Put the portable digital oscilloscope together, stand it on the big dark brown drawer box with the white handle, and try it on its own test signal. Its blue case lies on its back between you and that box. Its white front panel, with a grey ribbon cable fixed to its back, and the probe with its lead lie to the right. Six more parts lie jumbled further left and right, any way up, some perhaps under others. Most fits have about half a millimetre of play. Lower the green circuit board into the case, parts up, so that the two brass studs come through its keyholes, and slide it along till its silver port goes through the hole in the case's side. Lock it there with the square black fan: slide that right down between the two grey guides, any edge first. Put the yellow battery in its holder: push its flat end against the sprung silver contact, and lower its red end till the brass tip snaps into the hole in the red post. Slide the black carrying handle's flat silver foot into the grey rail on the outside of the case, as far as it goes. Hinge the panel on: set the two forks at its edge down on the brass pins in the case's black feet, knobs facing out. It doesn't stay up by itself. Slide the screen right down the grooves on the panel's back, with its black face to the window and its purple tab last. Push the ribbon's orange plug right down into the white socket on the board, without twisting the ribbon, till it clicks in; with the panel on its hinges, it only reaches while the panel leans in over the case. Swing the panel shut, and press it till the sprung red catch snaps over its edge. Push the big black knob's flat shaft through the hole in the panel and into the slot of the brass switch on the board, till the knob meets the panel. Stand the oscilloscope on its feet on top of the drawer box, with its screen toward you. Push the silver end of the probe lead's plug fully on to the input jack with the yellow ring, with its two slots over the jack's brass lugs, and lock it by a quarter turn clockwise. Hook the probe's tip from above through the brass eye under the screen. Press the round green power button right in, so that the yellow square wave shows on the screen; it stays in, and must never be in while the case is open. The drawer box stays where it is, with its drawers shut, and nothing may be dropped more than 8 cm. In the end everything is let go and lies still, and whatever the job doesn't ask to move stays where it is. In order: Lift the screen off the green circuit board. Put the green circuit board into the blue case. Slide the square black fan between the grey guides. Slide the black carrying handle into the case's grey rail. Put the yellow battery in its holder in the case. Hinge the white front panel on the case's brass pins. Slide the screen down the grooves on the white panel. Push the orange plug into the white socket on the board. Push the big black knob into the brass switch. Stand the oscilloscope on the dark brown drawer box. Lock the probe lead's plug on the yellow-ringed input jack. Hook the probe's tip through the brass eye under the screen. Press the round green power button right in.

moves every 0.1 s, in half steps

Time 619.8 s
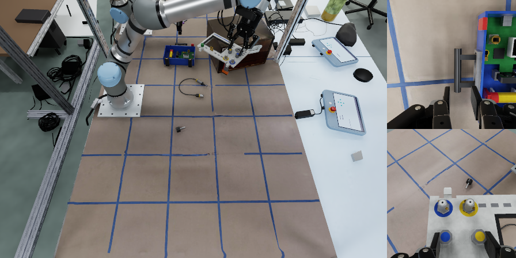C561 R541659430462582457426500567057 L474722556499600500493499400029

hold
hold
hold
hold
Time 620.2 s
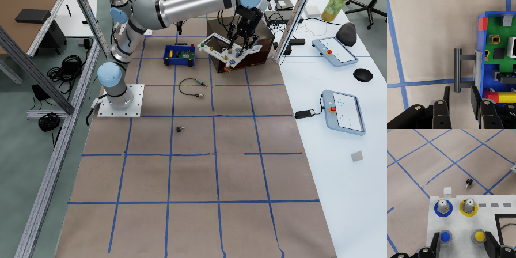C561 R541659430462582457426500567057 L474722556499600500493499400029

hold
hold
hold
R498504502
